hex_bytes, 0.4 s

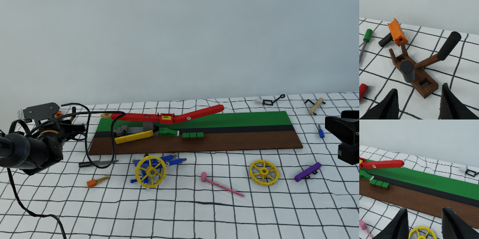R 234 259 251, -30 42 86, 94 -1 34, 26. L -370 460 463, -31 45 83, 94 4 33, 31. Camera 550, -4 70 72, 100 5 0

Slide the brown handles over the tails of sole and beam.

800800800800800800BB57C77C580E8247EA80FB04
